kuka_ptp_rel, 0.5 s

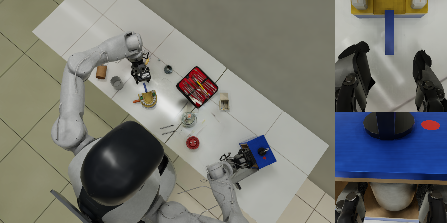R joints -21 -26 -24 -96 40 39 -66, 486 -449 79, 89 -42 -15, -43 -90 -2, 63. L joints 2 -47 21 -54 122 -52 73, 413 291 66, -32 -48 -82, -83 55 1, 49. Camera 172 -92 1348, 15 12 -98, 64 -77 0

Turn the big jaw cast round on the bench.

R: PTP_REL {A1 -0.50, A2 0.93, A3 -0.38, A4 -2.20, A5 0.10, A6 0.45, A7 -1.78}
R: GRIP(78.3)
L: PTP_REL {A1 3.01, A2 -0.63, A3 -1.64, A4 -1.29, A5 -2.77, A6 -0.07, A7 -5.22}
L: GRIP(30.5)
